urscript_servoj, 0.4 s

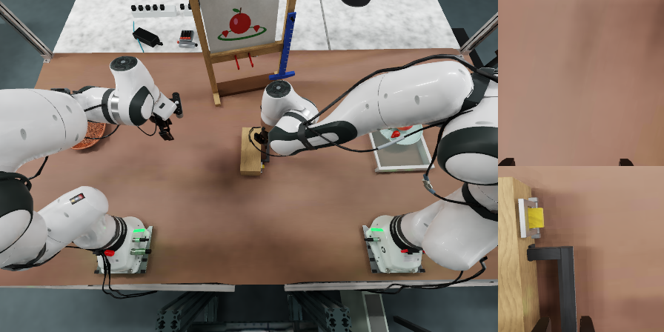R joints 43 22 9 -119 -4 141 58, 358 -59 92, 0 -1 -100, -5 -100 1, 23. L joints 40 -17 -66 -148 -23 138 69, 399 354 154, 0 0 -100, -97 -23 0, 71. Camera -58 18 928, 36 1 -93, 0 -100 -1
servoj([0.7546, 0.3795, 0.1538, -2.0704, -0.0739, 2.4552, 1.0184]) # right
rq_move(191) # right
servoj([0.7058, -0.3044, -1.1583, -2.5781, -0.4031, 2.4122, 1.1969]) # left
rq_move(53) # left

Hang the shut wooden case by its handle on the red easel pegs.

servoj([0.7573, 0.4345, 0.1487, -2.0649, -0.0873, 2.5059, 1.0196]) # right
rq_move(190) # right
rq_move(54) # left
